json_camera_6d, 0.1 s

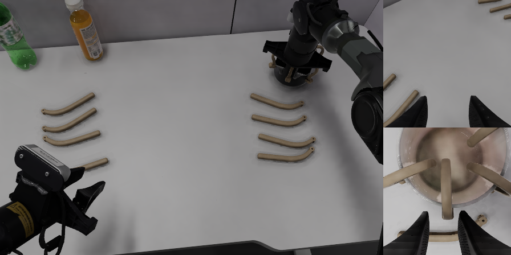R 234 -136 796, 7 30 95, 92 36 -18, 26. L -175 90 564, 41 -26 87, 83 51 -24, 38. Camera 714, 0 -49 -87
{"right": {"position": [0.234, -0.136, 0.796], "rotation": [0.391, -0.886, 0.247, 0.918, 0.356, -0.176], "gripper": 0.026}, "left": {"position": [-0.175, 0.090, 0.564], "rotation": [0.379, -0.821, -0.427, 0.828, 0.507, -0.241], "gripper": 0.038}}

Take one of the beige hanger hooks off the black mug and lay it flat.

{"right": {"position": [0.233, -0.136, 0.796], "rotation": [0.387, -0.887, 0.252, 0.920, 0.354, -0.165], "gripper": 0.017}, "left": {"position": [-0.167, 0.087, 0.567], "rotation": [0.376, -0.823, -0.426, 0.823, 0.508, -0.255], "gripper": 0.038}}
